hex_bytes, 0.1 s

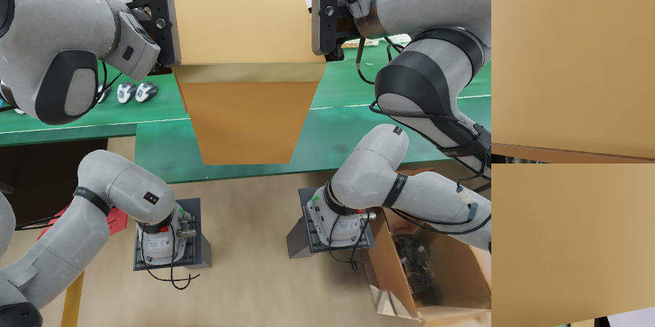R 141 403 523, -38 69 62, -8 -69 72, 72. L -160 405 491, 28 68 68, 6 69 -72, 72. Camera 965, 0 90 43, 100 0 0

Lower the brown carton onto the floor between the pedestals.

84879678481A80780D32F8488697827D98077F031D
